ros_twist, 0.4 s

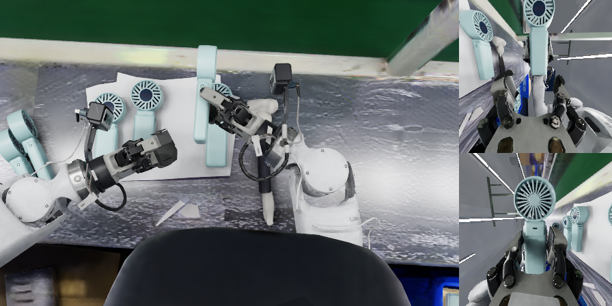R 429 58 182, 54 84 0, 0 0 -100, 48. L 346 119 175, 49 -87 -2, 1 -2 100, 76. Camera 185 2 1029, 17 1 -99, 5 -100 0

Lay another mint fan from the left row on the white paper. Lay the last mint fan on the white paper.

right_twist: {linear: {x: 0.000, y: -0.001, z: -0.001}, angular: {x: 0.00, y: 0.00, z: 0.00}}
right_gripper: {position: 0.005}
left_twist: {linear: {x: -0.008, y: -0.016, z: 0.012}, angular: {x: -0.06, y: -0.01, z: 0.04}}
left_gripper: {position: 0.076}
